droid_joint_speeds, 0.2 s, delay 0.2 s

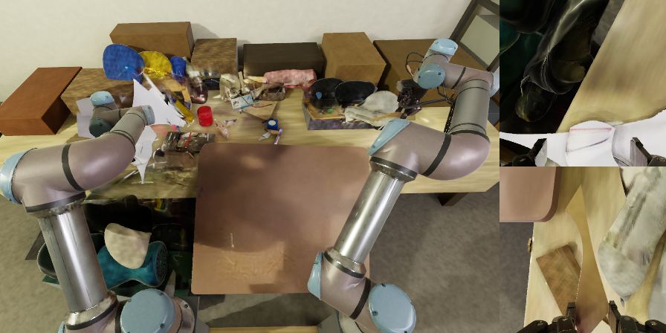R joints 57 -41 40 -91 -88 52, 765 -637 193, 6 0 -100, 99 9 6, 38. L joints 103 -48 71 -110 -89 77, 678 602 52, -6 -1 -100, 89 46 -6, 88. Camera -108 36 922, 63 1 -78, -1 -100 -2

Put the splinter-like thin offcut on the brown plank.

[-0.12, 0.11, 0.21, -0.33, 0.03, -0.25, 1.00, 0.00, 0.00, 0.00, 0.00, 0.00, 0.00, 0.00]
